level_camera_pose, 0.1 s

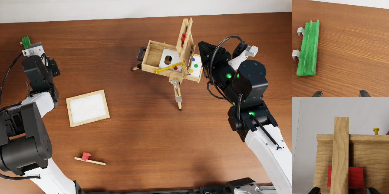R 162 590 379, -42 18 89, 29 95 -6, 34. L -390 795 466, -36 43 82, 93 7 37, 27. Camera 896, 0 93 37, 100 0 0
R541648345458518589529595494034 L403699367464543582593507537027

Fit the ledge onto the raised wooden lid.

L395703367466543583593503537028
